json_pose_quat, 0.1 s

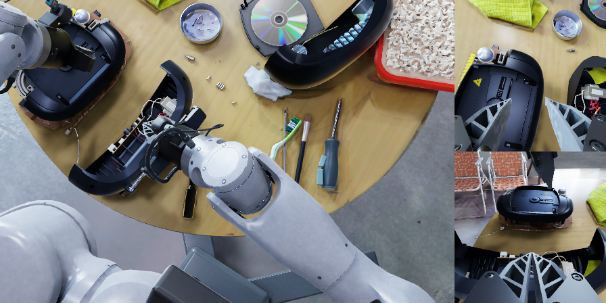R 242 268 139, 8 80 -59, 99 -10 -1, 0. L 285 442 142, 37 -6 -93, 8 -99 10, 41. Camera 105 10 1080, 18 12 -98, 54 -84 0
{"right": {"position": [0.242, 0.268, 0.139], "rotation": [0.304, -0.663, -0.597, -0.333], "gripper": 0.000}, "left": {"position": [0.285, 0.442, 0.142], "rotation": [0.039, 0.981, 0.050, 0.186], "gripper": 0.041}}

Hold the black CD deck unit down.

{"right": {"position": [0.241, 0.298, 0.128], "rotation": [0.294, -0.671, -0.599, -0.325]}, "left": {"position": [0.276, 0.489, 0.135], "rotation": [0.031, 0.985, 0.013, 0.172], "gripper": 0.042}}
